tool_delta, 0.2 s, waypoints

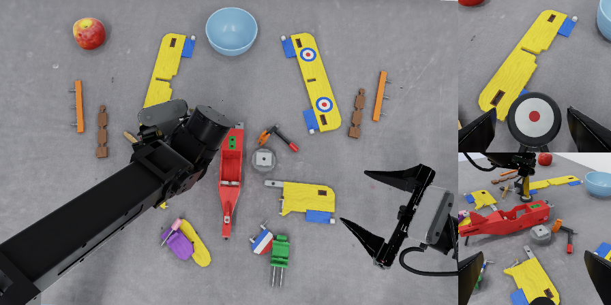R 220 602 127, -78 38 51, 55 0 84, 92. L -105 664 299, -23 64 73, 95 0 30, 61. Camera 766, 0 95 32, 100 0 0

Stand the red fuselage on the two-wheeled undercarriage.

R500500500500500500500 L500503503498500500497
